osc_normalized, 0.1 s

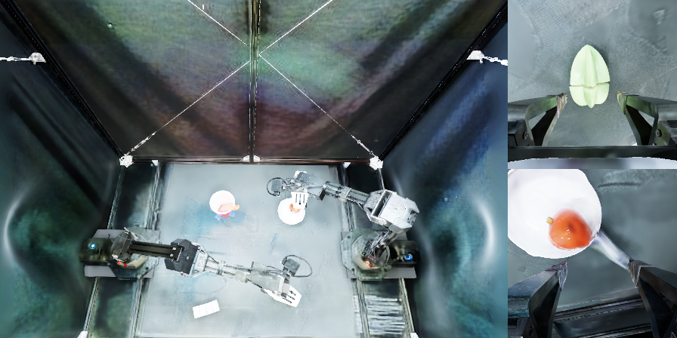R 221 -211 87, 8 -13 -99, 99 -13 10, 63. L -157 -108 41, -6 -11 -99, -50 -86 12, 63. Camera -226 7 1235, 45 -1 -89, 0 -100 2

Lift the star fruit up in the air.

[-0.018, 0.022, 0.001, -0.023, -0.022, -0.107, -0.99, -0.005, -0.001, 0.004, 0.000, 0.000, 0.000, -0.98]
